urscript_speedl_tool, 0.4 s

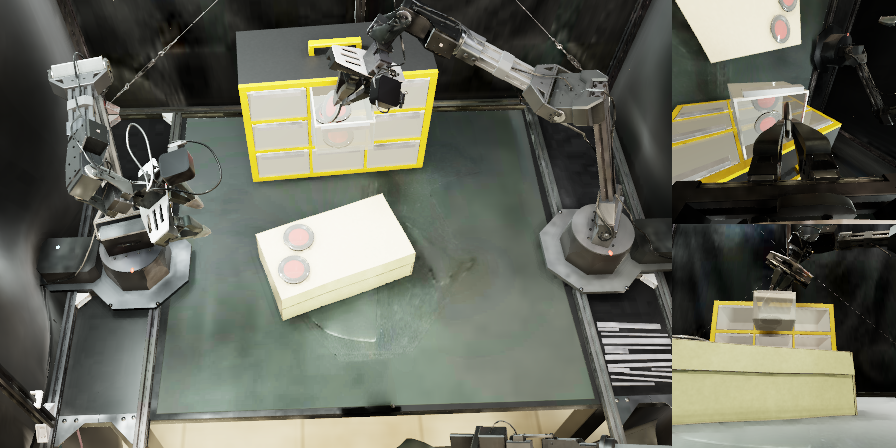R 8 959 922, -50 86 -11, -84 -51 -18, 11. L -230 996 681, 68 71 18, -27 1 96, 61. Camera 1264, 0 83 56, 100 0 0

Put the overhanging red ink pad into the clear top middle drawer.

speedl(in_tool([0.005, -0.011, 0.025, 0.01, 0.00, 0.00]), a=5) # right
rq_move(255) # right
speedl(in_tool([0.000, 0.000, 0.000, 0.00, 0.00, 0.00]), a=5) # left
rq_move(0) # left
